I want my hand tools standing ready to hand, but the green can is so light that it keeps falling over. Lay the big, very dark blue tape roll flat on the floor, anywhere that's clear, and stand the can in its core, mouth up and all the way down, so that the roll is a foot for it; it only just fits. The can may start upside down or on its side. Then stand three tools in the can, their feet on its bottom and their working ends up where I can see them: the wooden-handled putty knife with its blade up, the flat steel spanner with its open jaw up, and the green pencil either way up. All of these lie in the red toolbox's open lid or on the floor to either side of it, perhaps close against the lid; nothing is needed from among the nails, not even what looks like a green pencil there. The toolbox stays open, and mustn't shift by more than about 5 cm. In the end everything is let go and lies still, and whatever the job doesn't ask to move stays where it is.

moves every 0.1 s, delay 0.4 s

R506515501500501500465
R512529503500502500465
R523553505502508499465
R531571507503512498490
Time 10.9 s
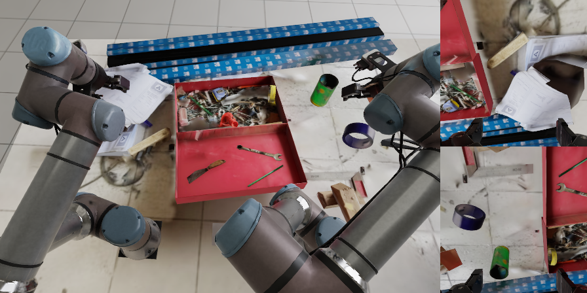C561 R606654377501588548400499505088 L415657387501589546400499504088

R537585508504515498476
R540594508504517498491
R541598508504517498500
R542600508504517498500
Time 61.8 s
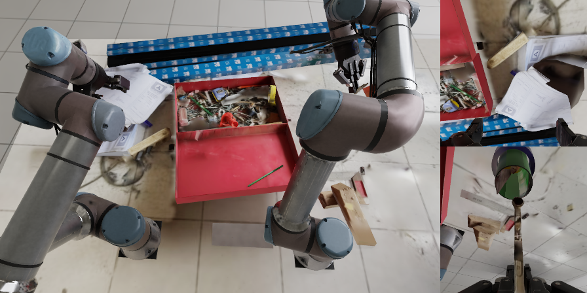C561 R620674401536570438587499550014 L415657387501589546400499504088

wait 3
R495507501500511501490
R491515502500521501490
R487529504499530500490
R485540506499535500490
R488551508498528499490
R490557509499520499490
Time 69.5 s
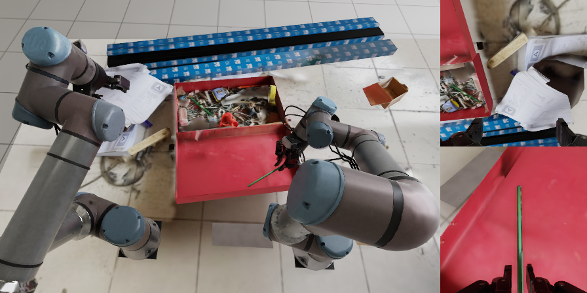C561 R561739358466590471447508584020 L415657387501589546400499504088

R500503500
R500503500
R500503499
R500503499
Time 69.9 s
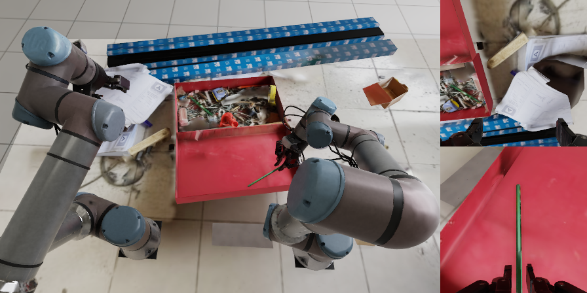C561 R561740358466590471447508584020 L415657387501589546400499504088

R500503499
R500502500
R500502500
R500502500
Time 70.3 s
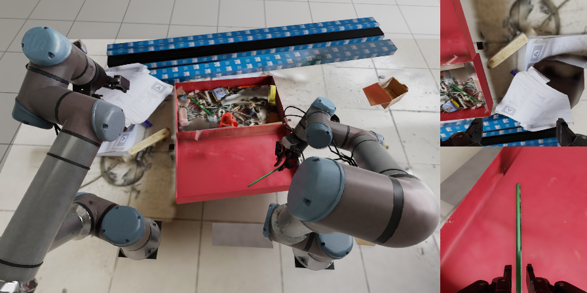C561 R561740358466590471447508584020 L415657387501589546400499504088

R500502500
R500503499
R500503500
R500502500
R500502500
hold
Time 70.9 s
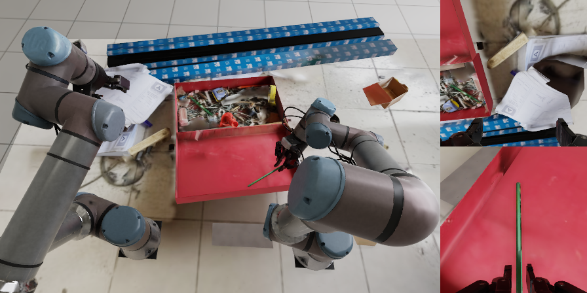C561 R561741358466590471447508584020 L415657387501589546400499504088

R500502500
hold
R500500500
hold
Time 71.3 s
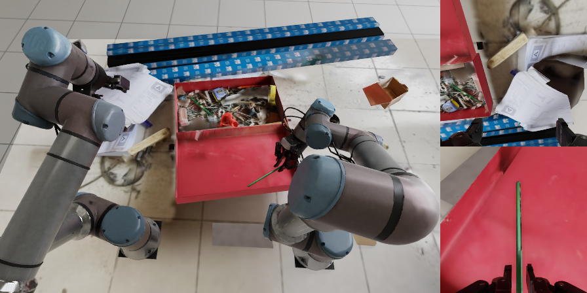C561 R561742358466589471447508584020 L415657387501589546400499504088

R500499500
R500498500
R500497499
R500496499
R501495500
R501496501
R501496501500500500480
R500497501500500500480
R500498501500500500480
hold
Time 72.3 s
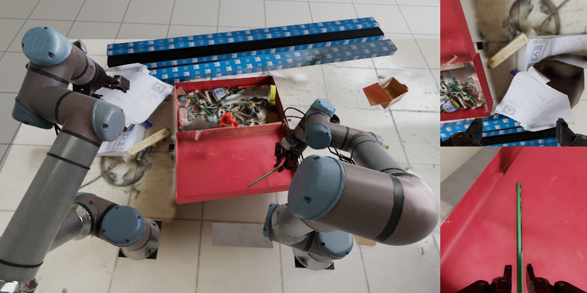C561 R560741358466589470447508584020 L415657387501589546400499504088

R500499501501500500490
R500499500501500500493
R500499500501500500493
R500500500500500500493
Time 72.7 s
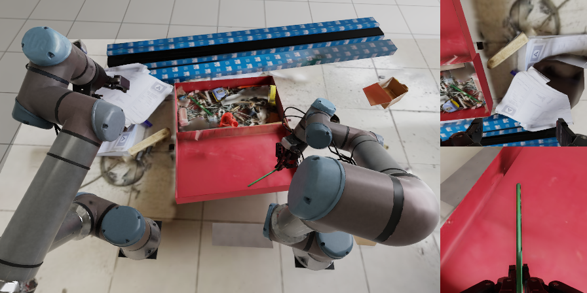C561 R560741358466589470447508585007 L415657387501589546400499504088

hold
hold
hold
R502492500494508497493
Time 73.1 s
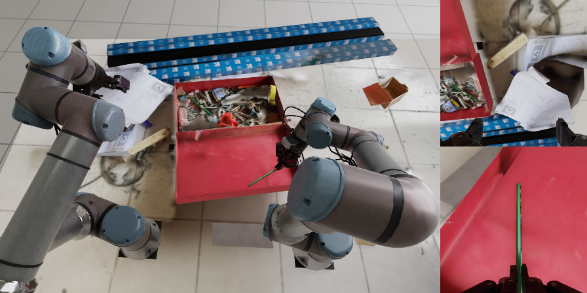C561 R560740358466590471447507585007 L415657387501589546400499504088

R503483502489516494493
R512466508479531488493
R520453515471543482493
R533439525465551477493
R543429533462556474494
R552422539463554472493
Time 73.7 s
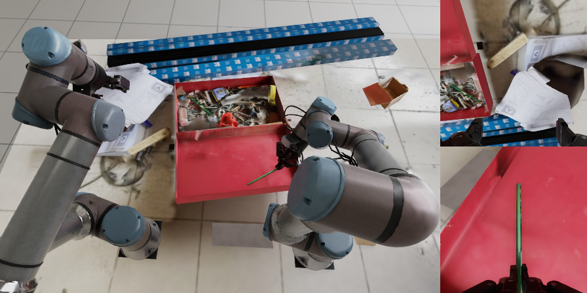C561 R561738358466589468455514588007 L415657387501589546400499504088

R558419543464552472493
R562418546466548471494
R564418547467545471494
R565418548468542470494
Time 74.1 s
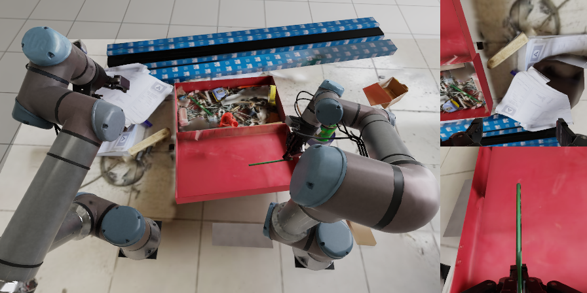C561 R568726363466585459493541591007 L415657387501589546400499504088

R566418549469540470494
R566419549468540467493
R567420550467541465493
R565425548465543460494
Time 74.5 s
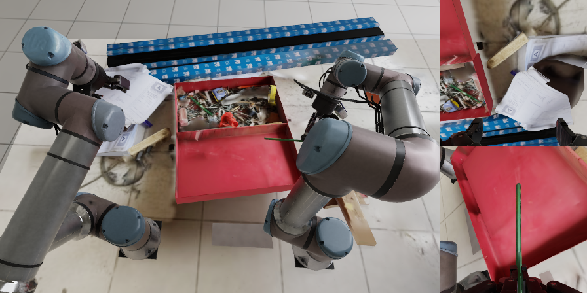C561 R584704375466578447544563564007 L415657387501589546400499504088

R563429547463544456493
R554444539461545452494
R545457533460544449493
R532475522466537455493
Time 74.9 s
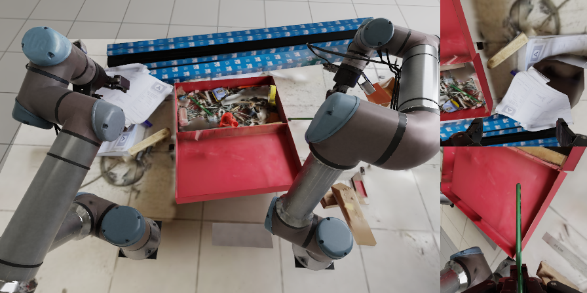C561 R598687386466572439573561532007 L415657387501589546400499504088

R521489515473529463493
R512497508482518475493
R507500504490511485493
R504500502495505492493
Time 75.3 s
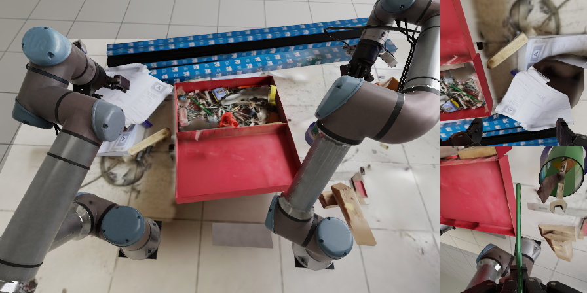C561 R612673396467563429594531484007 L415657387501589546400499504088

R502500501497502496493
hold
hold
hold
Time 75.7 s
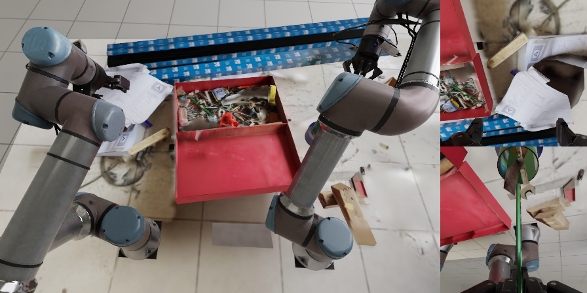C561 R616671398468557424593503463007 L415657387501589546400499504088

hold
hold
hold
hold
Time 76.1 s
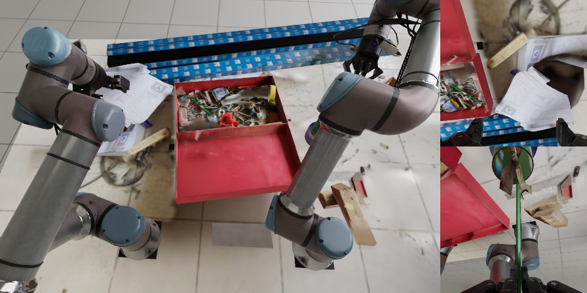C561 R616671399468556424592500462007 L415657387501589546400499504088

R502509501
R505518502501500501493
R507534504
R508546505
R508555507
R507561508
R506564509
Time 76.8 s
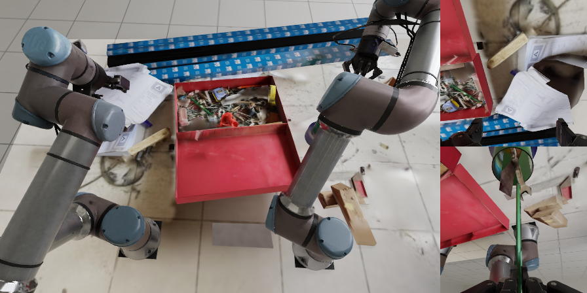C561 R616672399469556424593500462007 L415657387501589546400499504088

R505565509
R505565510
R505564510
R504556508
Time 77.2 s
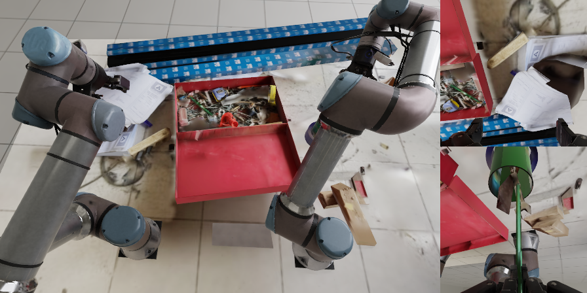C561 R618686401468557424592501462007 L415657387501589546400499504088

R503549507
R503542506
R502538505
R502531504
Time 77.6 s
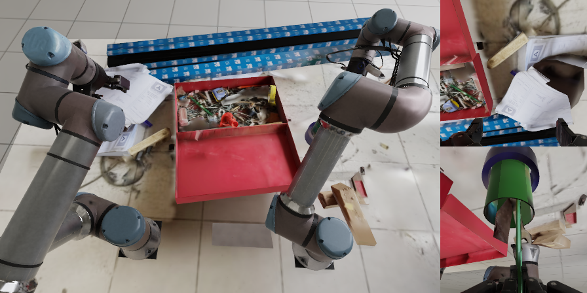C561 R619700403468557424593501462007 L415657387501589546400499504088

R501526504
R501518502
R500512501
R500508501500500500514
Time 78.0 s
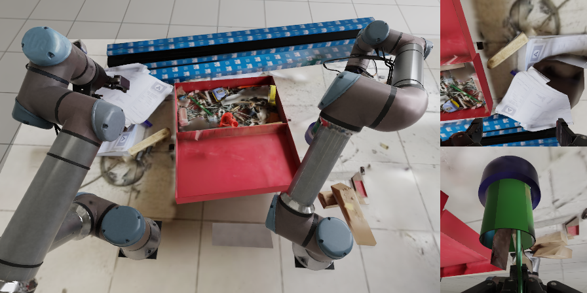C561 R620710405468557424592501462007 L415657387501589546400499504088

R500505500500500500513
R500504500500500500514
R500502500500500500514
R500502500500500500509
